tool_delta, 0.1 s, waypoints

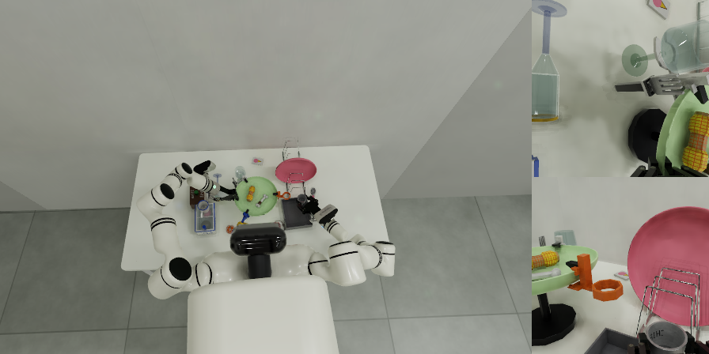R 154 1375 593, -55 35 76, 81 1 58, 41. L -151 1324 581, 55 84 5, 83 -55 8, 6. Camera 1438, -1 89 46, 100 1 0

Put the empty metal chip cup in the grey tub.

R501502499501500499509 L501500500500502500494
